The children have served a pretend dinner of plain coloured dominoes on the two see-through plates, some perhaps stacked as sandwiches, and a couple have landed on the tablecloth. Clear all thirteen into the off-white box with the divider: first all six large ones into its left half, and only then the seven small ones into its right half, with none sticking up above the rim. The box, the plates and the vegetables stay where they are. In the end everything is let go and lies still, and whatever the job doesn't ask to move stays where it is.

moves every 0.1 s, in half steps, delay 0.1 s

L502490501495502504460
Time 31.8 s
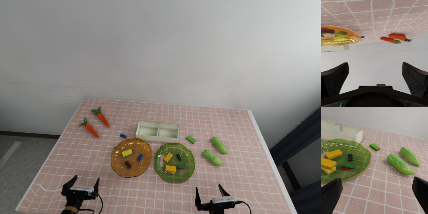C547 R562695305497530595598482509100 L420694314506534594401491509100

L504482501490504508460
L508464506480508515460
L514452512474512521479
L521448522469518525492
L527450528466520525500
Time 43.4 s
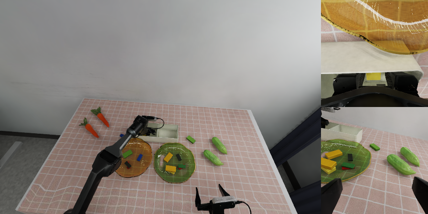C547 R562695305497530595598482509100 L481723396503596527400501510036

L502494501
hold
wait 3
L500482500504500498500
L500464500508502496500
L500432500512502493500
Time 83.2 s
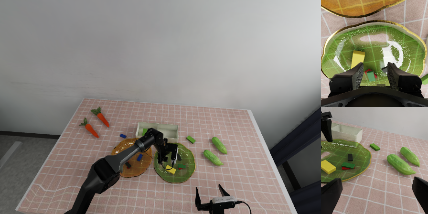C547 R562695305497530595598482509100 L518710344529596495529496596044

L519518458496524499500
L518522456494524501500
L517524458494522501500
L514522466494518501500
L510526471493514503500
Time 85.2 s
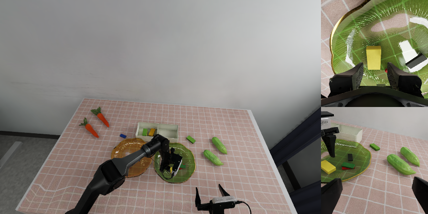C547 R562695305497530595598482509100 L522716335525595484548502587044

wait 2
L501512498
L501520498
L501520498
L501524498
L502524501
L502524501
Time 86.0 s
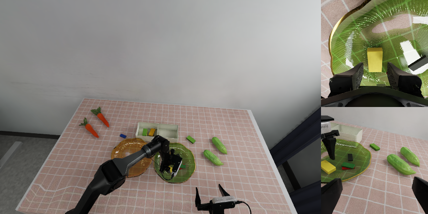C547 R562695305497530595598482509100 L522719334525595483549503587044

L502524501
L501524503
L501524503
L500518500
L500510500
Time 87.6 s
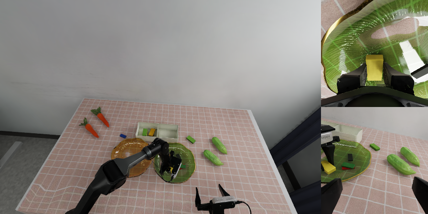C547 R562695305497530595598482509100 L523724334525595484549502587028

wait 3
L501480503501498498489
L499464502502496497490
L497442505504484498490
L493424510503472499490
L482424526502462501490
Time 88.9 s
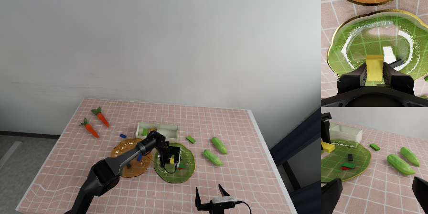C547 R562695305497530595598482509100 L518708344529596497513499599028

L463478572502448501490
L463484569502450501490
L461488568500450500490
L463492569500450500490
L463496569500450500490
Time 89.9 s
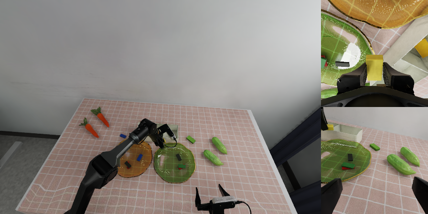C547 R562695305497530595598482509100 L506702372526595519445499583028

L461494571503450492490
L462492573504450491490
L460494577505450489490
L460494579505450489490
L459504581506450487490
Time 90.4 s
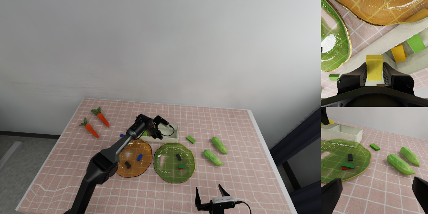C547 R562695305497530595598482509100 L499702385525593528421503561028

L460512579506454487490
L469512559504466491490
L478522543502472494490
L485528529501476496490
L489532526501478496490
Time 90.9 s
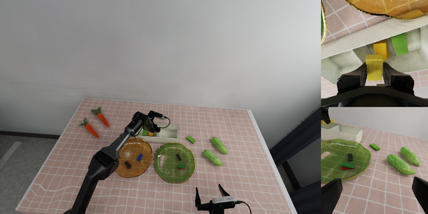C547 R562695305497530595598482509100 L495706393523592533410507543028

L491526520502482497490
L493526514500488500490
L492526512499492502490
L493522510498494503490
L494518508
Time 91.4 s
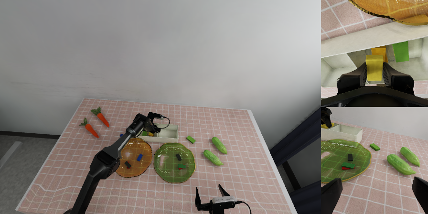C547 R562695305497530595598482509100 L495711395522592533407509536028

L493516507
L493516507499496504490
L493516507
L493510507501496503504
L492504504
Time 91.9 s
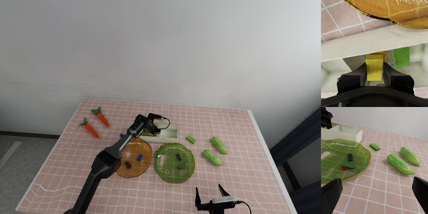C547 R562695305497530595598482509100 L494714395520592532407508535028

L492500504
L492500504502498501490
L494500505
L494498505502498501504
L497496505
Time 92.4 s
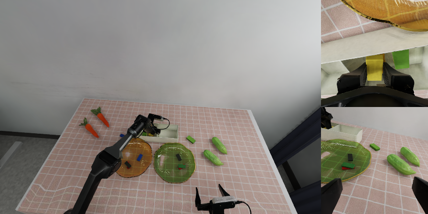C547 R562695305497530595598482509100 L494715395520593532407508535028

L499496504500498500514
L501496503500500500508
hold
L499504497
L498506496
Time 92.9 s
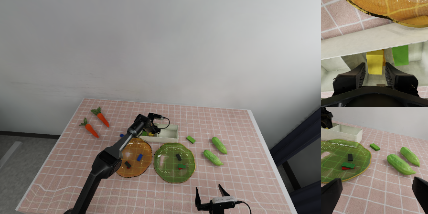C547 R562695305497530595598482509100 L494714396520592533406508534036

L498504499
hold
hold
hold
hold
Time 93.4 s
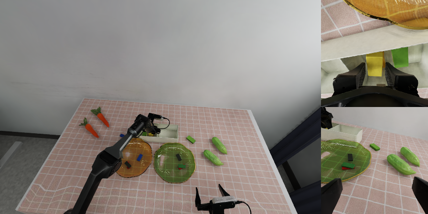C547 R562695305497530595598482509100 L494714396519593532406508534036

hold
L498480499504500498500
L498462499508498496500
L481442492508494496500
L467424487507490497500
L469436489506490499500
R501488503497500498460 L454452483504488501500
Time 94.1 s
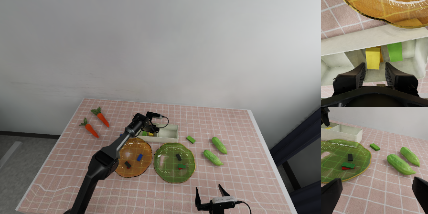C547 R562695305497530595598482509100 L490705394519591535406508532036

R499474504492498497460 L437470471501486503500
R498462506489498495460 L425474468501484503500
R498448518486496493478 L419476469502482501500
R495440528479494488491 L419478469504482501500
R495432535476494486500 L419484469504482501500
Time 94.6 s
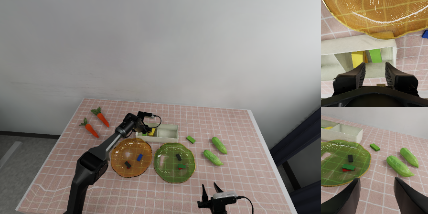C547 R562687307496538592597481512046 L476701387513593535403505522036

R497450525483494489500 L444488479504488501500
R498458535482494488500 L446488480504486501500
R495462550476492489500 L439490475506484502500
R495452564473490486500 L427490469506482502500
R496462548481492489500 L443490478504486501500
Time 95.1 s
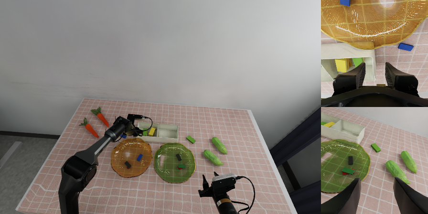C547 R561676316495552585595476520045 L462699380507593537401502513036

R495474553481490492500 L443490478506486499500
R498482564477490494500 L436490473507484500500
R496482580474488492500 L425492468507482500500
R495484560482490495500 L443492478507486500500
R497496561482490495500 L443492478507486500500
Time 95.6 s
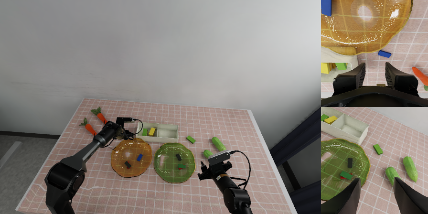C547 R560671329492564576592475531045 L449698374502592539400501502036

R497504568479488495500 L438492474507484500500
R498506581477486494500 L428492468507482500500
R500506560483490496500 L444492476506486502500
R500518560482490498500 L444492476507486500500
R499520565484490499500 L436492473509484501500
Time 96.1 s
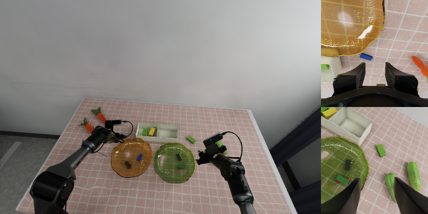C547 R559673343488574566588477541045 L437697369496591541400500492036

R500526578481488499500 L426494466509482501500
R499520558486490500500 L442494475507486500500
R500526556486488500500 L444494476507486500500
R500534560486488500500 L437494471509486501500
R501542569483486500500 L426494466509484501500
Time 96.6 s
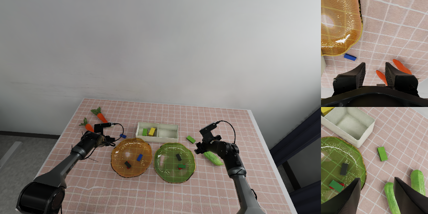C547 R559679357484581556584482550045 L424696363491589544402499482036

R501534552486490500500 L444494476509488501500
R502538547487490501500 L445494474509488501500
R499544550486488503500 L437494471509488501500
R501554559486486503500 L426494466509486501500
R501544544489490502500 L445494474508490503500
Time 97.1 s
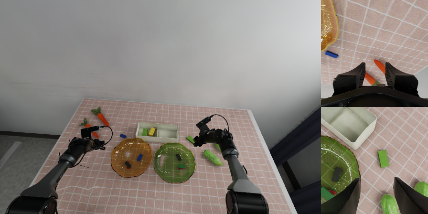C547 R559689369479586546580488559045 L409695356485587546404499471036

R502546540489490502500 L448494474507492500500
R501552542489490502500 L442494472509490501500
R501562549488488504500 L429494466510488500500
R501548534491490503500 L449496475507492500500
R500550532491490503500 L449496475507492500500
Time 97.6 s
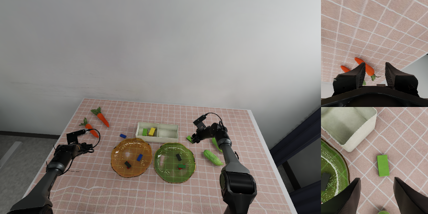C547 R558702378475589538576494565045 L395694350480585548407499463036

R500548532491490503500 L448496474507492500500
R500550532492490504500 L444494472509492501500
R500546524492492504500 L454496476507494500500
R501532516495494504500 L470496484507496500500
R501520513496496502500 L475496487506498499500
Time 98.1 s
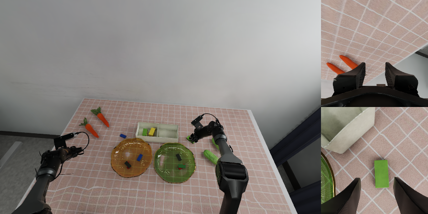C547 R558712384472591532572498569045 L385693345477584549409500458036

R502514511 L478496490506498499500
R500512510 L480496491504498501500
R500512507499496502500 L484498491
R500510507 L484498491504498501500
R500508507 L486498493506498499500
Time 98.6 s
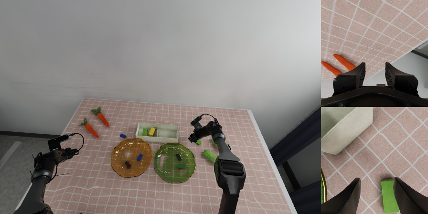C547 R558716385471591530571499570045 L381693343477584549410500457036

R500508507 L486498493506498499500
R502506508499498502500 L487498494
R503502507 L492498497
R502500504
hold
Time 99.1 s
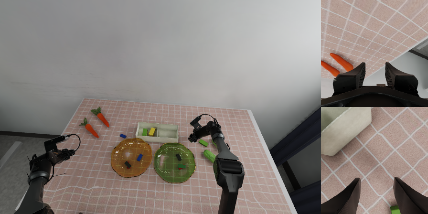C547 R558717387471591530571499570045 L379693342477583550410501456036

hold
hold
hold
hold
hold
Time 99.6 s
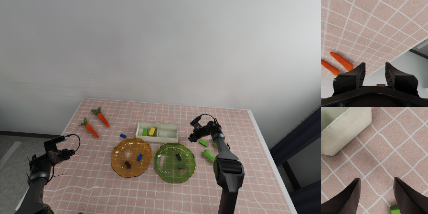C547 R558717387470591530571500571045 L379693342477583551410502456036

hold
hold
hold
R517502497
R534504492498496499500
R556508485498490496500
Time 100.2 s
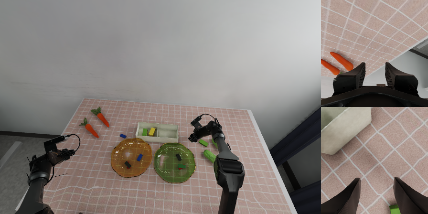C547 R560717386470591529570500571045 L379693342477583551410502456036

R563508482496484495500
R559508485495482494500
R548506487496484495500
R538506487496488495500
R531506487496490495500
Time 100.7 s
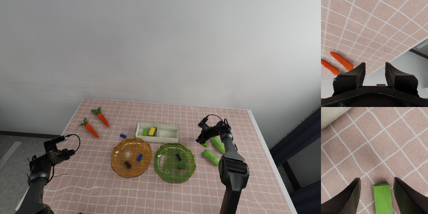C547 R572718384469592525563500577045 L379693342477583551410502456036

R527506489498492496500
R523506491498492496500
R522504493498494496500
R520504492498494496500
R520504492498496496500
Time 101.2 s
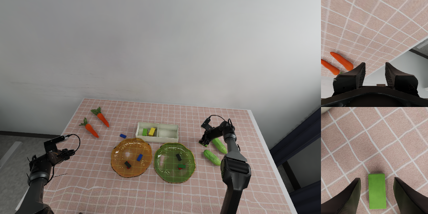C547 R576719383469592523560500580045 L379693342477583551410502456036

R519504494
R513504495
R508504496
R505504496
R502504497
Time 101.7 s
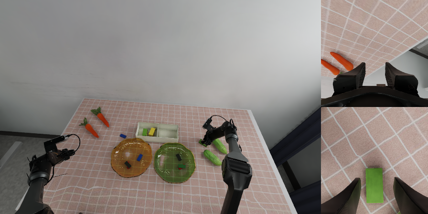C547 R578719383469593523560500580045 L379693342477583551410502456036

R502504497
R502502497
hold
hold
hold
hold
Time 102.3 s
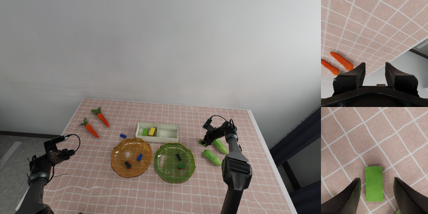C547 R579719382470593522559500581045 L379693342477583551410502456036

R495512497499498502500
R491522496497496501500
R489526495
R491528496
R492526497
R496520502
R496520502
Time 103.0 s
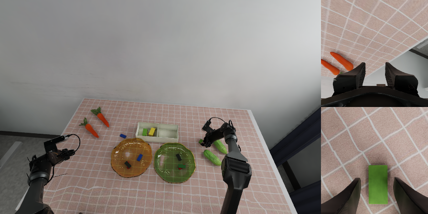C547 R578723381470593519558502582045 L379693342477583551410502456036

R495520504
R495520504
R494514505
R493508503
R492504504
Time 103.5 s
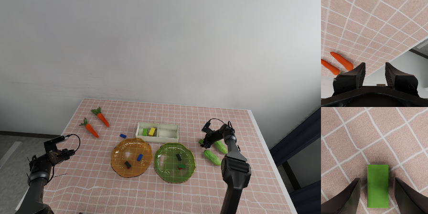C547 R579726380470594519557502582045 L379693342477583551410502456036

R492502504
R492502504
R492502504
R495502504502500501476
R494502501502500501476
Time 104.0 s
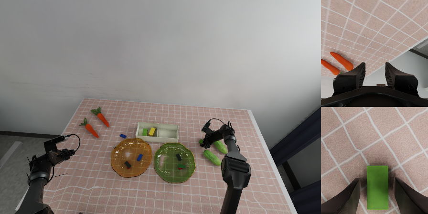C547 R578726381470593520558501582034 L379693342477583551410502456036

R497502501500500500488
R498502499500500500494
R498502499500500500494
R498500499500500500494
R498500499500500500504
hold
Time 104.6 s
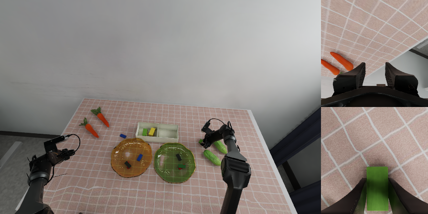C547 R578726381470593520558501582028 L379693342477583551410502456036

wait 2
R498482499500500500490
R498464499
R497432498502506501490
R499400502504510501490
R477388509507514500490
R457394514507516500490
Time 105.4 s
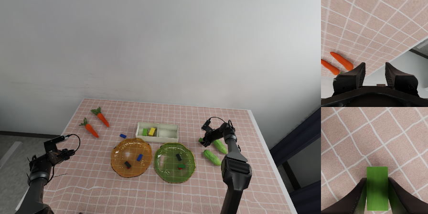C547 R576716381470593522561501579027 L379693342477583551410502456036

R435420514504518501490
R426444512504518501490
R425456514506518502490
R453468512506514499490
R455474513507516500490
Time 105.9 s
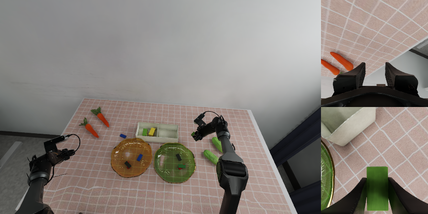C547 R559707383470592526568502573027 L379693342477583551410502456036

R447478514507518500490
R434478518509520501490
R453478516507516500490
R450478517509516501490
R444478518509518501490
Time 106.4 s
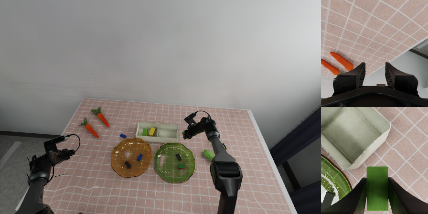C547 R545706385472591530575501566027 L379693342477583551410502456036

R435476521511522502490
R452476518509516501490
R449476518511516502490
R443476519511516502490
R434474525512522503490
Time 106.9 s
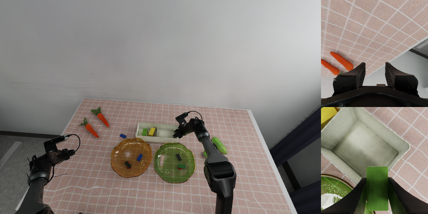C547 R530706386474590536582501557027 L379693342477583551410502456036

R451476522512516503490
R447476524512516503490
R440478527512516503490
R434478530514522505490
R450478527511516505490
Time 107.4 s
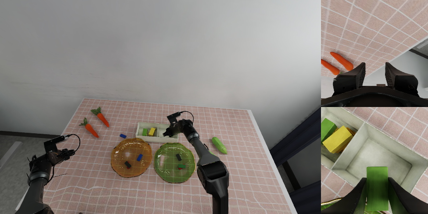C547 R518705388477588541587501548027 L379693342477583551410502456036

R446476526513516506490
R440476527514516507490
R431474530516520509490
R449476525513514506490
R444474525513514506490
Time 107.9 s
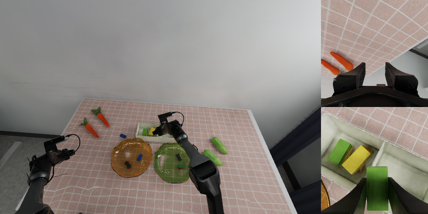C547 R503705390477585547592502539027 L379693342477583551410502456036

R438474528514514507490
R429474529515518510490
R451478522513514506490
R449486518510512507490
R442490521512512508490
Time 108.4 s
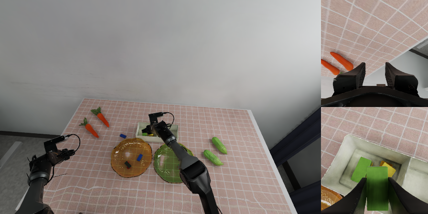C547 R489704392477581554594505533027 L379693342477583551410502456036

R441492523512514508490
R455508520510514507490
R471518514507512505490
R485520514506510502490
R495504518508508503490
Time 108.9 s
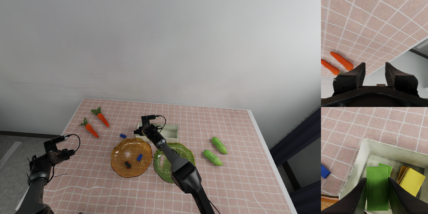C547 R479711393479579557596507526027 L379693342477583551410502456036

R501496520508506503490
R504492519506506502490
R504494519504504501490
R506494519504504501490
R510498514504504498490
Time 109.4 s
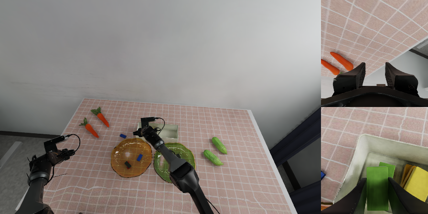C547 R478715394480579557597507524027 L379693342477583551410502456036

R511498512501504498490
R510498514
R511498512502504497490
R510496510501504498505
R512496511
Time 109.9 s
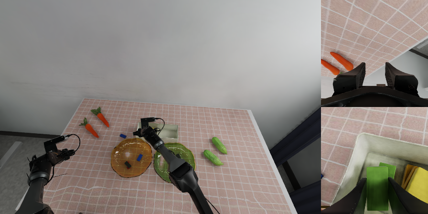C547 R478716395480580557597508523027 L379693342477583551410502456036

R512496511
R510496510
R512494508
R510494507
R508496506
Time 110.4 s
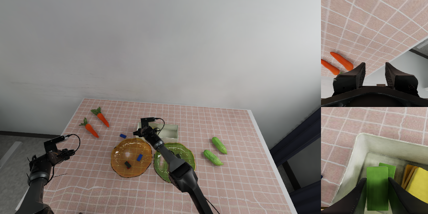C547 R478716395481580557597507522027 L379693342477583551410502456036

R504494505503502499514
R502496504503502499508
R502496504
R499496502
R497496501
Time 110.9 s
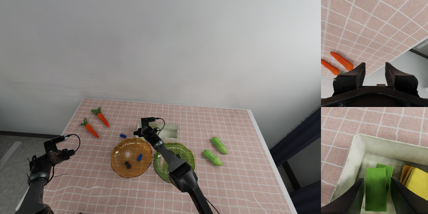C547 R479716395482580558598506521036 L379693342477583551410502456036

R499496502
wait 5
R498482499502498501500
R500466500506496502500
R499440494509490501500
R498416492509486501500
R490422476504482498500
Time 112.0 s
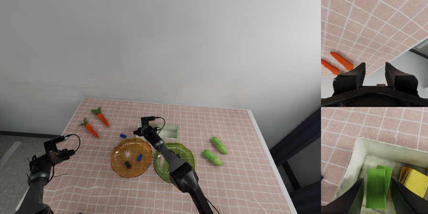C547 R479710395480578560597505525036 L379693342477583551410502456036

R483438457497482493500
R476468435489482488500
R469488418483480486500
R470494431485482490500
R471508429482480488500
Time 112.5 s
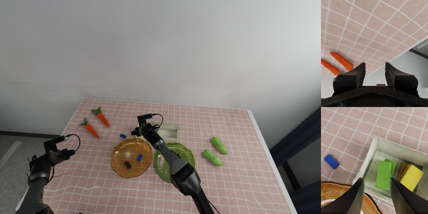C547 R475702385479582553593500536036 L379693342477583551410502456036

R473520423480478484500
R479520432481480485500
R476520428482478488500
R469522421482476488500
R472522428483478489500
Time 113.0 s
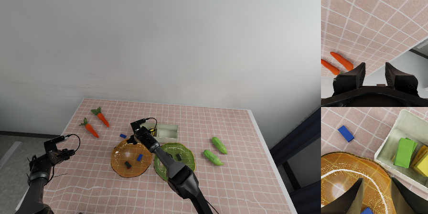C547 R471707372482590540587496548036 L379693342477583551410502456036

R473524423481476489500
R472526418481476489500
R473526419481476489500
R473526416482476490500
R474524421485478494500
